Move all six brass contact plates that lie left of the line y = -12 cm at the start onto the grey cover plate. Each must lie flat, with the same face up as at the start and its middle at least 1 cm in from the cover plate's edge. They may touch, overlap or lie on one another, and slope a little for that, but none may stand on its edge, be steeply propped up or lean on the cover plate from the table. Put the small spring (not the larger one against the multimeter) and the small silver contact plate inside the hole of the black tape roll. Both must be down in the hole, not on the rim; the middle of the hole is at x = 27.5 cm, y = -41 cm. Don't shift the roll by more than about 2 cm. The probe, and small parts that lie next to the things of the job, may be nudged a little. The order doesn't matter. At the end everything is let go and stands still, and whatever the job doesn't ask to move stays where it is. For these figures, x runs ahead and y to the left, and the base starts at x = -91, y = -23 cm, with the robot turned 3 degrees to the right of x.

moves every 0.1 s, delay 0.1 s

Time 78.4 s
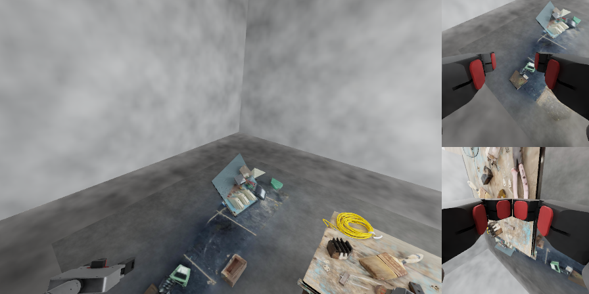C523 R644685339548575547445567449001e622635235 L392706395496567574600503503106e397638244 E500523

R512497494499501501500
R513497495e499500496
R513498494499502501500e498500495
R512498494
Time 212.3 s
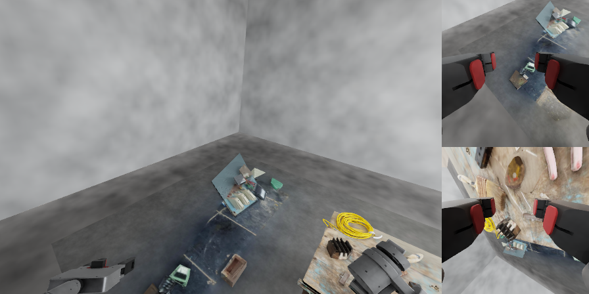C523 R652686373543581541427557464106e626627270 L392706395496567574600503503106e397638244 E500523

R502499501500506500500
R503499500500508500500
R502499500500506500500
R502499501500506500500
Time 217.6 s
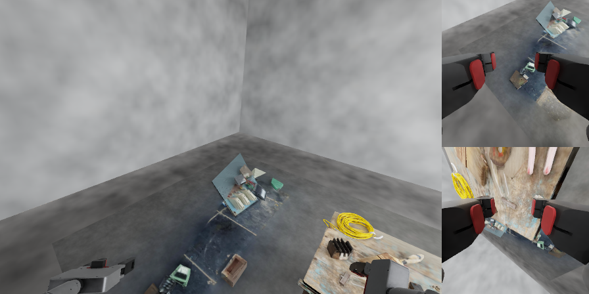C523 R632690364519580556451558434106e638629245 L392706395496567574600503503106e397638244 E500523

R497500497500498500500
R498500498
R497501498
R497500498
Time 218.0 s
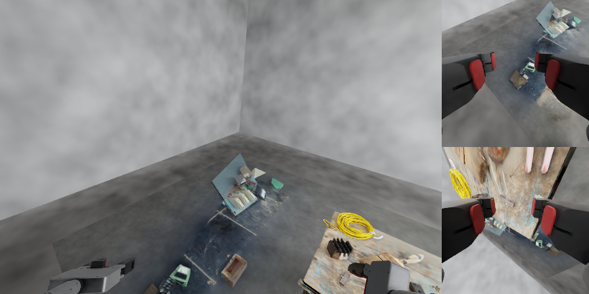C523 R631690363518580557452558434106e639628244 L392706395496567574600503503106e397638244 E500523

R498500497
hold
Re495502498
Re495502499
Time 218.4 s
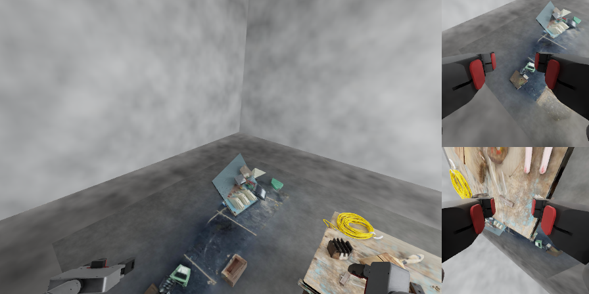C523 R631690363519580557452558434106e638629244 L392706395496567574600503503106e397638244 E500523

hold
hold
hold
R500497501
R501495501
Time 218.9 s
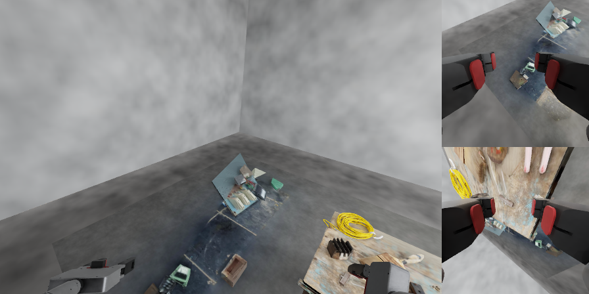C523 R631690363519580557452558434106e637629243 L392706395496567574600503503106e397638244 E500523

R501494501
R502494501
R507496502500508500500
R511498504500516500500
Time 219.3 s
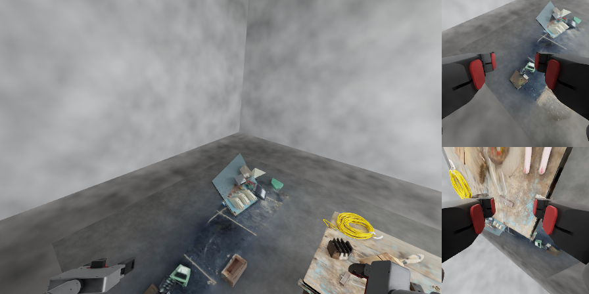C523 R633688362521581555449557436106e635630247 L392706395496567574600503503106e397638244 E500523

R510499504500514500500
R507499502500510500500e480505512
R504501501501505500500e487504504
R500504501
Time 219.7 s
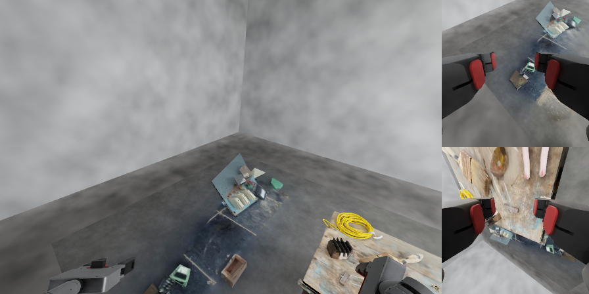C523 R635688364529581551440557444106e629632252 L392706395496567574600503503106e397638244 E500523

R498506499
R497506497
R494503497500495500500
R491501496499490499500
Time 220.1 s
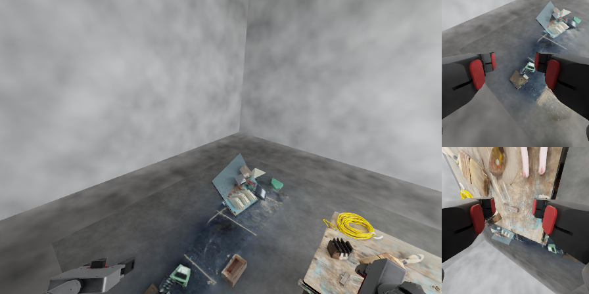C523 R635689364529580553440558445106e628632250 L392706395496567574600503503106e397638244 E500523

R490501495499489500500
R490500496500489500500
R494498497500494500500
R499495499
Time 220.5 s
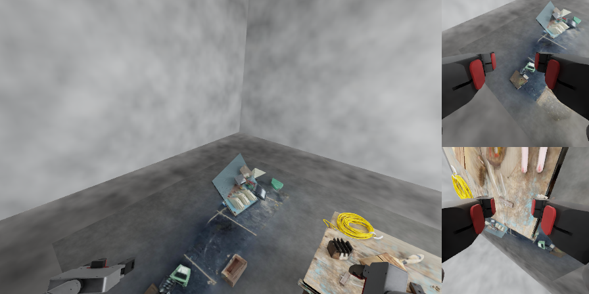C523 R631689362521580556449558436106e633631245 L392706395496567574600503503106e397638244 E500523

R500493500
R500492500
R495494496500502498500e485506502
R491497493501504495500e475509502
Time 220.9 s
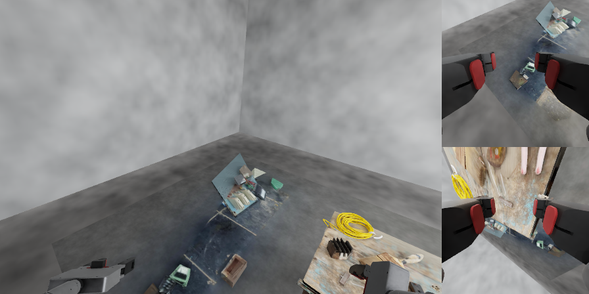C523 R631687360523580555449558436106e631631246 L392706395496567574600503503106e397638244 E500523

R488498492501505495500
R488498491501505495500
R490497492501505495500
R492497494501504496500
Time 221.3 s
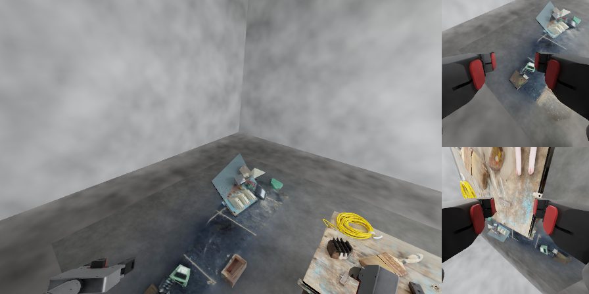C523 R625686357533578554449563441106e622634247 L392706395496567574600503503106e397638244 E500523

R493498495500504497500
R498504496500503497500
R502510496501502497500e493502489
R503512496e495502487
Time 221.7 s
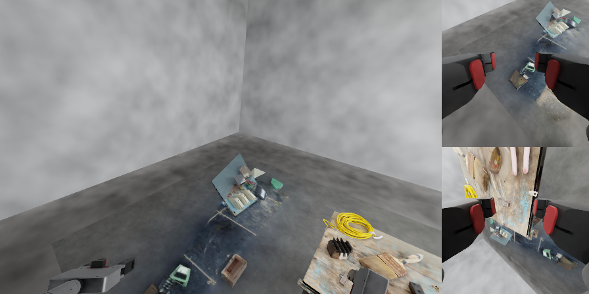C523 R624688355539575553450565443106e617635247 L392706395496567574600503503106e397638244 E500523

R502511497501501498500
R503510497
R502509498500501498500
R502508498
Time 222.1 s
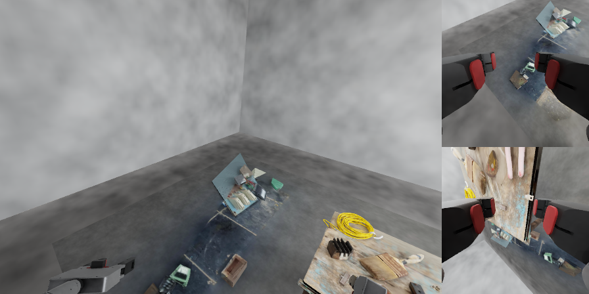C523 R625692353541574553450567445106e617636243 L392706395496567574600503503106e397638244 E500523

R503506498501501499500
R502506499
R502506498500501499500
R501503499
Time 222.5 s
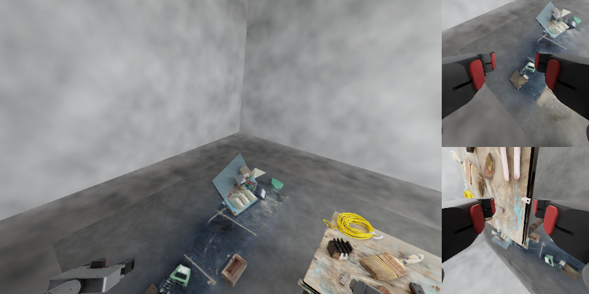C523 R626696352543573553450568446106e616636241 L392706395496567574600503503106e397638244 E500523

R501502500501501499500
R501504499
R501504499
R501503499500500499500
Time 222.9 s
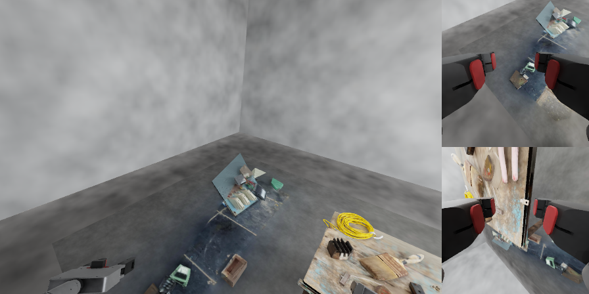C523 R626697352544573553450569447106e616636241 L392706395496567574600503503106e397638244 E500523

R501503499
R501504499500500499500
R501503500
R501503499500501499500
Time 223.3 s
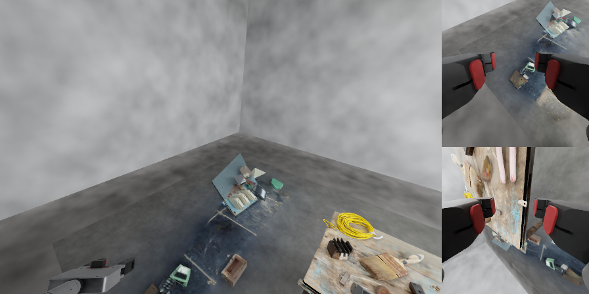C523 R627699352545572553451569447106e616636240 L392706395496567574600503503106e397638244 E500523

R501503499
R501502500
R501502500
R501503499501501499500
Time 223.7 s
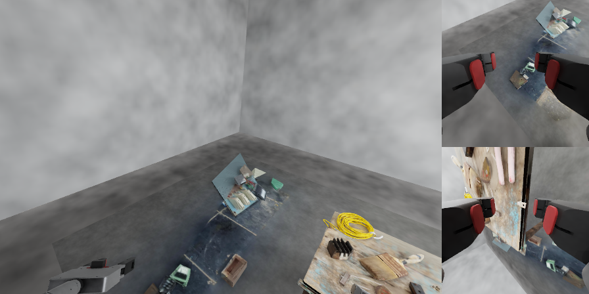C523 R627700351546572552451570447106e616636240 L392706395496567574600503503106e397638244 E500523

R500503499
R501503500
hold
hold
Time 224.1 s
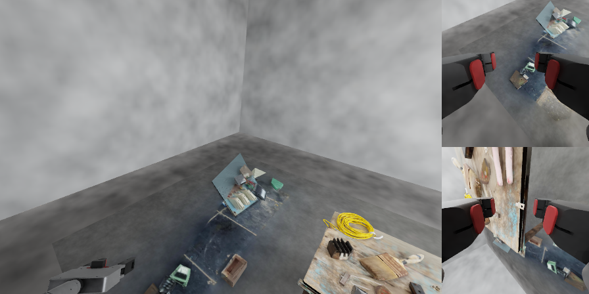C523 R628701351547571552452571448106e616636239 L392706395496567574600503503106e397638244 E500523

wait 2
R501499500500500499460
R502499500500500499460
R501500500500500500460
R500500500500500500460
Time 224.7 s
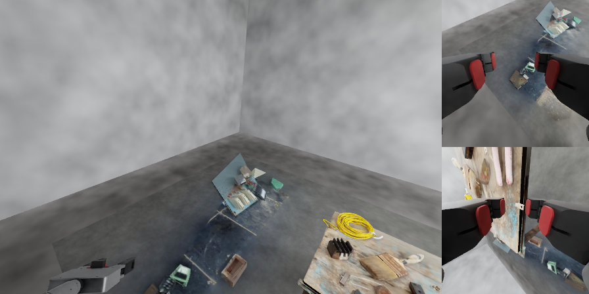C523 R627703350547571552451570448018e616636239 L392706395496567574600503503106e397638244 E500523

R500499500500500500496
R500500500500500500487
R500500500
hold
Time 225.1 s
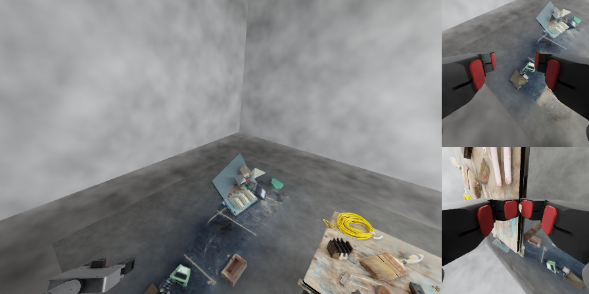C523 R628702350547571552451570448002e616636239 L392706395496567574600503503106e397638244 E500523

hold
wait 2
R500494500
R499488499
R499486499
